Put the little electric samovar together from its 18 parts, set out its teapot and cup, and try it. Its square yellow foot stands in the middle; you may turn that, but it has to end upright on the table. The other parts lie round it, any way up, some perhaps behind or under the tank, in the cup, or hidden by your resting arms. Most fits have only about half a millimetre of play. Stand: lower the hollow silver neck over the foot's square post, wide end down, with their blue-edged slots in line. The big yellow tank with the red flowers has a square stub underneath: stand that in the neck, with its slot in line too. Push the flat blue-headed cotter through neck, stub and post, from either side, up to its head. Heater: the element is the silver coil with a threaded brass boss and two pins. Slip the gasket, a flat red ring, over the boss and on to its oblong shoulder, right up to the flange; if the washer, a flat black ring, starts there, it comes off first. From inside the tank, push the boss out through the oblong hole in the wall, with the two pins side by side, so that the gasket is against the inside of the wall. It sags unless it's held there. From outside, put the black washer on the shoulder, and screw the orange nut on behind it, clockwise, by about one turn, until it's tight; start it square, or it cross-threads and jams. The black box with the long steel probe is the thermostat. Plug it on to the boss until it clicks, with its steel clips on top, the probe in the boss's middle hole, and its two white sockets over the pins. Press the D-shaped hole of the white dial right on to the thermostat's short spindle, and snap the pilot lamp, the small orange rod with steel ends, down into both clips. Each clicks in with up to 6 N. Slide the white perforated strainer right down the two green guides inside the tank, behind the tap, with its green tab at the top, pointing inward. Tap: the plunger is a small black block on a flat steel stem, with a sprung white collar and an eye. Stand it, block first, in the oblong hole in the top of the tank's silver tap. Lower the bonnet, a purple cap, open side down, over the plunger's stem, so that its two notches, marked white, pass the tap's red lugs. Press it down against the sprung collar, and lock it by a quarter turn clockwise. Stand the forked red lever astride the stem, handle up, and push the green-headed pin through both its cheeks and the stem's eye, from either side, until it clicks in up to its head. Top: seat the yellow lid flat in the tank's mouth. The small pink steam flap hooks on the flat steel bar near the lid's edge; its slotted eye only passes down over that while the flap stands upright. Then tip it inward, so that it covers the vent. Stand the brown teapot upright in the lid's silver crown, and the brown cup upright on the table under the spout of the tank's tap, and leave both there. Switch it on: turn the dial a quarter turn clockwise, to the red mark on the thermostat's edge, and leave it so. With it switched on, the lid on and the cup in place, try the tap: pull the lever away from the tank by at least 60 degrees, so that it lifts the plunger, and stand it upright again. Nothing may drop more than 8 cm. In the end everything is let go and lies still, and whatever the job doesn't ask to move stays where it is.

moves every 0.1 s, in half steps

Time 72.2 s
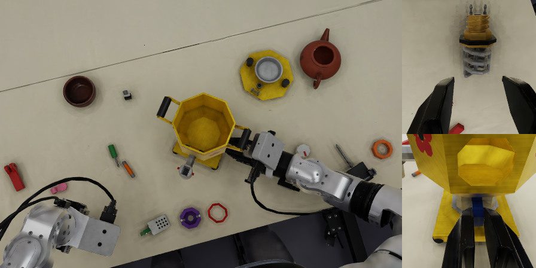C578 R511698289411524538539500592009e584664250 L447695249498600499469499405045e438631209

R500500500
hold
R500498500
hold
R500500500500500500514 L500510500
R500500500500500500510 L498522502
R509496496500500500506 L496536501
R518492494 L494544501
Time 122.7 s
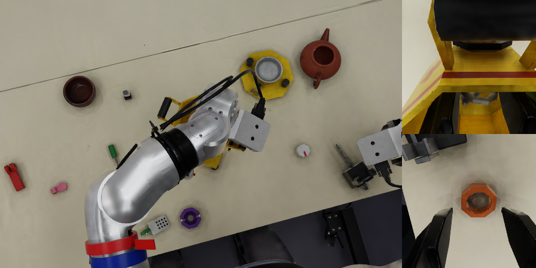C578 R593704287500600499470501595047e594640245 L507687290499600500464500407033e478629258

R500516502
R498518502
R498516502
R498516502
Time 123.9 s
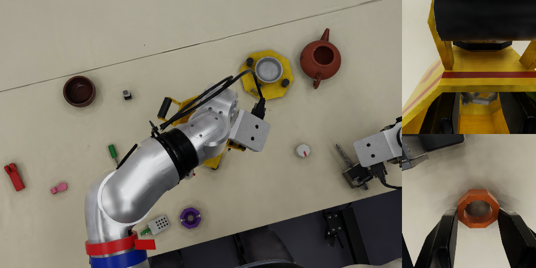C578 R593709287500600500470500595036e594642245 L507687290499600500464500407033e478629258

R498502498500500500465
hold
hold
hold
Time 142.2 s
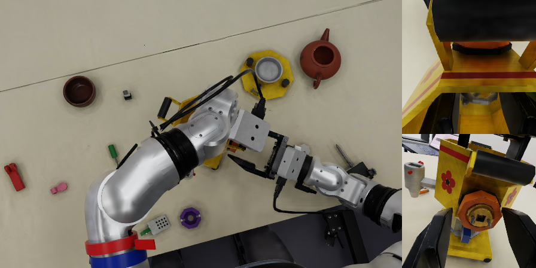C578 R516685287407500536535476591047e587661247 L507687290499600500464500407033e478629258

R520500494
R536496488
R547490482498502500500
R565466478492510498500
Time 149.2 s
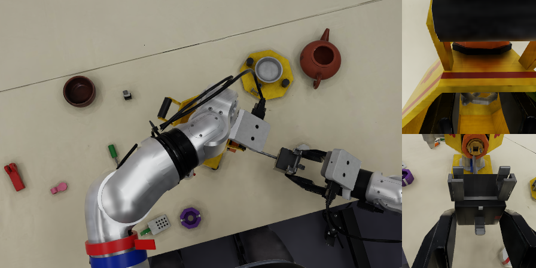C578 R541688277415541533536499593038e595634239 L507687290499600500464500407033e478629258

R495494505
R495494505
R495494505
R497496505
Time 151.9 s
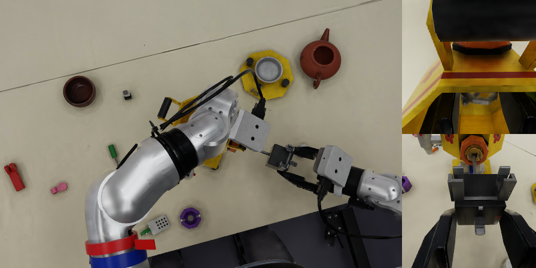C578 R538688278415539534537501593038e595636240 L507687290499600500464500407033e478629258

hold
R496500501
R493500503
R491500502
R491500502502500500490
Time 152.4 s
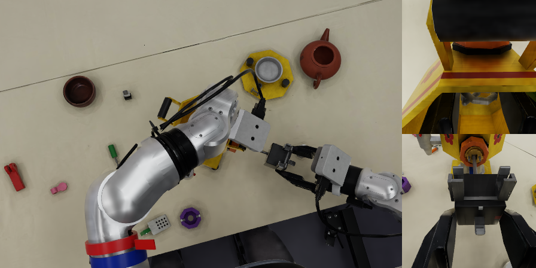C578 R537688279415539534537500593038e595637240 L507687290499600500464500407033e478629258

R489500504
R487500503
R485500505
R483500504
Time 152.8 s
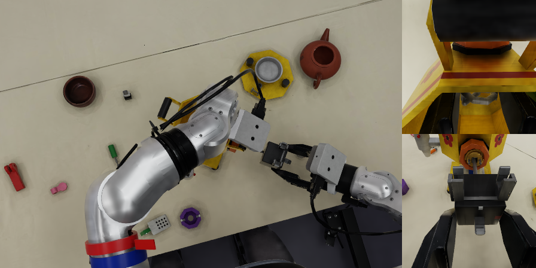C578 R535688280415539535537499593038e595638240 L507687290499600500464500407033e478629258

R487500503
R487500503
R485500503
R487500503
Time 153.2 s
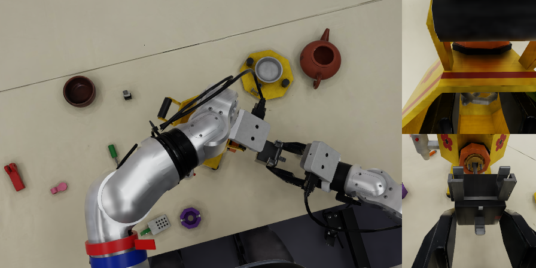C578 R533688281415539535537499593038e595639241 L507687290499600500464500407033e478629258

R487500503
R485498505
R487498503
R487498503
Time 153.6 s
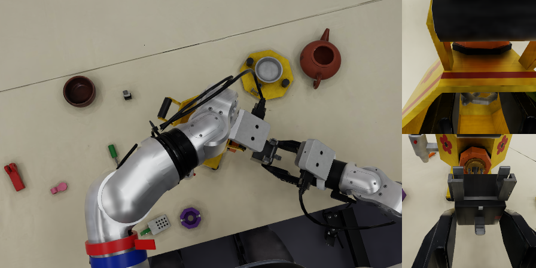C578 R531688281415539534537499593038e595641242 L507687290499600500464500407033e478629258

R485500503
R487500503
R487500503
R485498505
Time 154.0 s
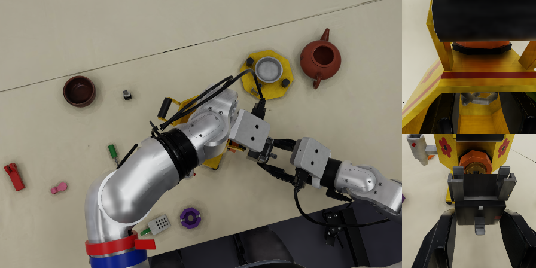C578 R529688282415539534537499593038e595642242 L507687290499600500464500407033e478629258

R487498503
R485498503
R485498505
R485498503
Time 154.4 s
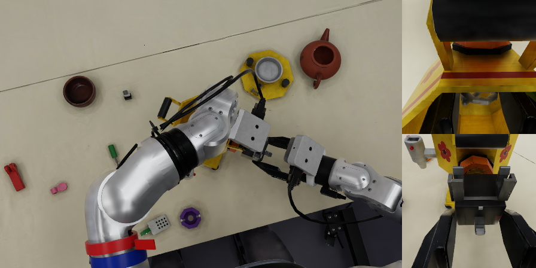C578 R527688283415539534537499593038e594644243 L507687290499600500464500407033e478629258

R487498501
R487500501
R485498503
R485500503
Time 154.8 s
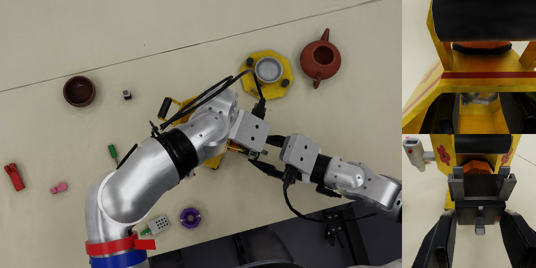C578 R525688284415539534537499593038e594645244 L507687290499600500464500407033e478629258

R487500503
R500500500500500500490
R500500500
L504500499
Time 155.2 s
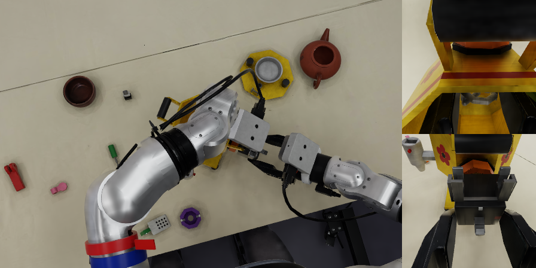C578 R525688284415540534537499593038e594645244 L507687290499600500464500407033e478629258

L504500499
L504500499
R498500500500500500514 L505500497
R498500500500500500510 L504500499
R500500500500500500508 L504500499
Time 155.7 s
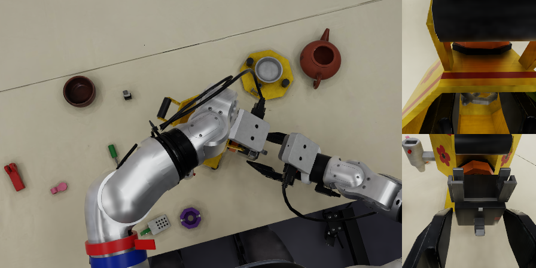C578 R525688284415540534537499593047e594645244 L507687290499600500464500407033e478629258

L504500499
L504500499
L504500499
R507496495 L504500499
R516494493 L504500499
R529486488500496498500 L504500499
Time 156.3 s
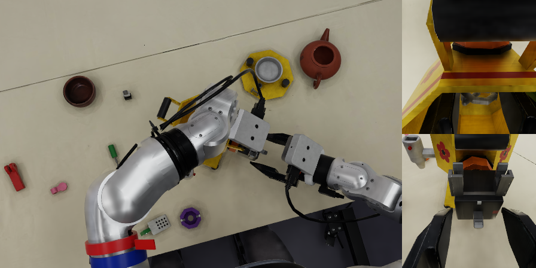C578 R527688283415541534537498593047e594643243 L507687290499600500464500407033e478629258

R538480484503494497500 L504500499
R540486489506480485500 L504500499
R534494493510468476500 L504500499
R534508504515456460500 L504500499
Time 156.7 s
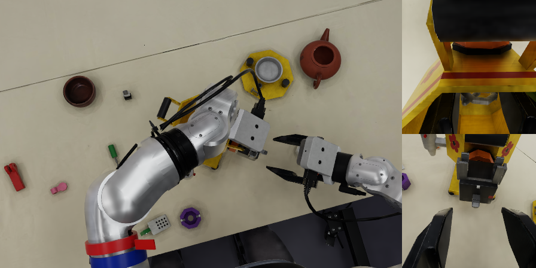C578 R533685281416548524523491597047e595636242 L507687290499600500464500407033e478629258

R538522505520448449500
R539526509521446445495 L504500499
R541530509519446443495 L504500499
R544528512520446441494 L504500499
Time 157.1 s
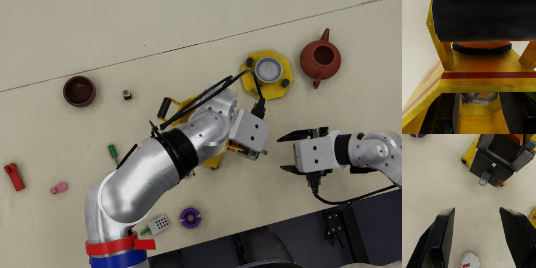C578 R538688282429570504482477596042e593637245 L507687290499600500464500407033e478629258

R544528512522446441500 L504500499
R546526513522446441500
R546526515521446443500 L504500499
R546526513521446443500 L504500499
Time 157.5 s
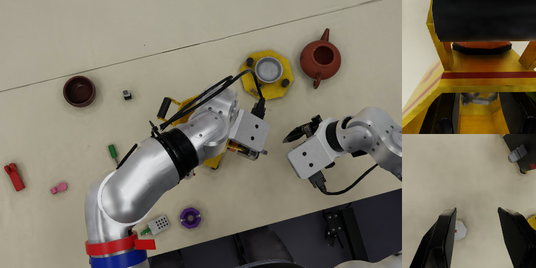C578 R543692283456590494443477579040e591640250 L507687290499600500464500407033e478629258

R546524513521446443500 L504500499
R546522513521446443500
R544520514519448445500 L504500499
R537516510517460455500 L502500498
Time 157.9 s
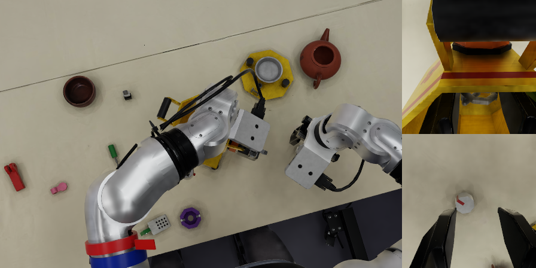C578 R549696285488599496416491553040e588642254 L507687290499600500464500407033e478629258

R529512509512470466500 L504500499
R518506504506484481500 L504500499
R507502504504492491500 L504500499
R503500503
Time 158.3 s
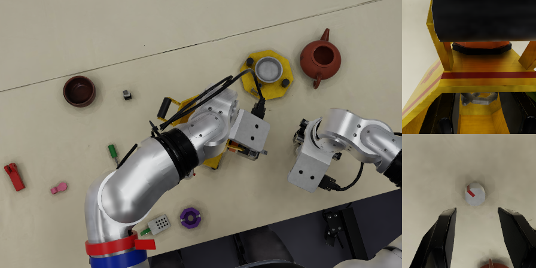C578 R552697285499600500410499544040e587643256 L507687290499600500464500407033e478629258

R502498502 L504500499
R502498502 L502500498
R501498504
R502498502 L504500499
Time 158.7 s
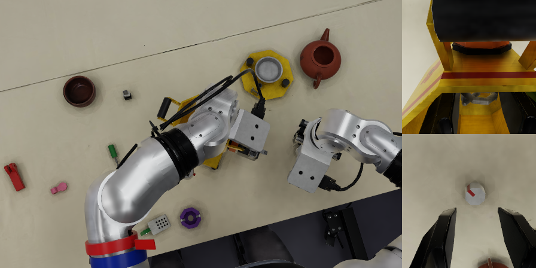C578 R552697285500600500410500543040e587643256 L507687290499600500464500407033e478629258

L504500499
L504500499
L504500499
R503510503
R503520505 L504500499
R501532504500502500500
